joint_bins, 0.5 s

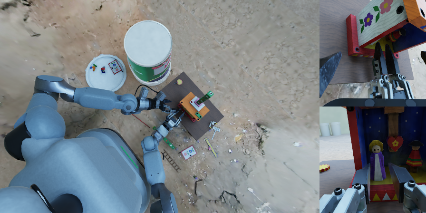R joints -53 78 -43 62 14 36 60, 466 5 191, 100 8 0, 8 -100 -1, 27. L joints 62 -45 16 -104 -85 1 -12, 439 54 228, 68 -54 -49, -8 -73 68, 101. Camera 274 3 1205, 9 11 -99, 77 -64 0

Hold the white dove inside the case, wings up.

103 78 137 205 165 114 101 66 128 128 128 128 128 128 128 255
